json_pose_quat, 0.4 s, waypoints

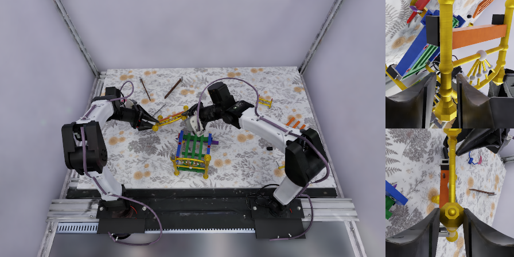R 307 55 208, 0 90 -44, 59 36 73, 25. L 323 187 141, 17 -79 -59, 56 -41 72, 23. Camera -180 10 949, 51 2 -86, 0 -100 -2
{"right": {"position": [0.307, 0.055, 0.208], "rotation": [0.162, -0.262, -0.807, -0.503], "gripper": 0.025}, "left": {"position": [0.323, 0.187, 0.141], "rotation": [0.451, 0.838, 0.302, -0.059], "gripper": 0.023}}

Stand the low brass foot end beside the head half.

{"right": {"position": [0.320, 0.033, 0.226], "rotation": [0.208, -0.289, -0.788, -0.502], "gripper": 0.000}, "left": {"position": [0.314, 0.202, 0.144], "rotation": [0.439, 0.845, 0.298, -0.065], "gripper": 0.024}}
